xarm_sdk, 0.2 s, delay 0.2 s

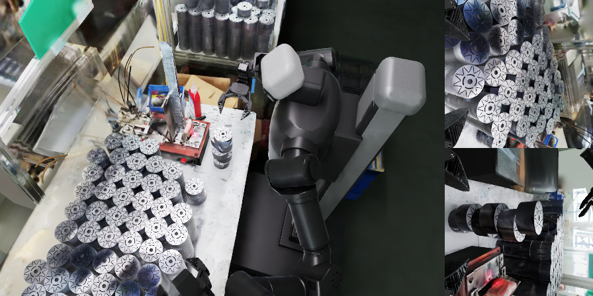R 295 -157 172, 5 95 -30, 100 -5 2, 92. L 267 554 339, 71 -40 -58, -48 -88 2, 92. Camera 68 715 1344, 15 -51 -84, -96 -29 0
right.set_servo_cartesian([294.9, -156.7, 172.2, 176.6, -72.3, 90.5])
right.set_gripper_position(850)
left.set_servo_cartesian([266.8, 554.2, 338.8, 177.6, -54.4, -26.6])
left.set_gripper_position(850)

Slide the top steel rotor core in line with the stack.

right.set_servo_cartesian([287.8, -152.9, 169.2, 181.1, -73.0, 86.8])
